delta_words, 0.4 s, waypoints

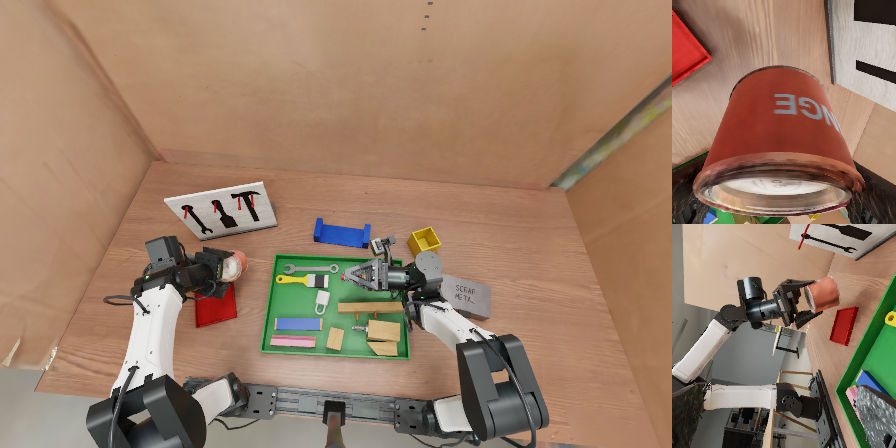R 36 667 226, -100 1 5, 2 97 25, 96. L -286 740 271, 30 81 50, 15 -56 81, 78. Camera 881, 1 87 48, 100 -1 0

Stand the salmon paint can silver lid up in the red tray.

R right 0 tipaway 0 open 1 L left 40 down 7 near 24 tipnear 15 ccw 24 tipright 10 close 41
